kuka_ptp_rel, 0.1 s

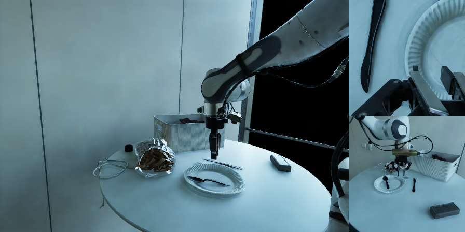R joints 9 -14 -21 -136 -9 120 -38, 431 -110 73, -7 -1 -100, -50 87 3, 36. Camera 23 467 343, 75 -64 -16, -65 -76 4

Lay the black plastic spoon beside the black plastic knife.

PTP_REL {A1 0.52, A2 -1.81, A3 0.85, A4 -1.81, A5 -0.05, A6 0.37, A7 -0.05}
GRIP(35.9)
